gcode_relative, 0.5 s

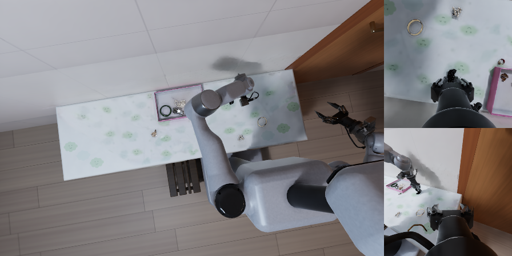R 288 -438 231, 71 33 -62, 40 -92 -3, 88. L 455 -11 19, 0 0 -100, -15 99 0, 26. Camera 212 297 1284, 8 -2 -100, -17 -99 0

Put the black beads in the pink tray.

T2 G91 G1 X-0.7 Y0.0 Z24.0 A0.0 B0.0 C0.0 S22.1
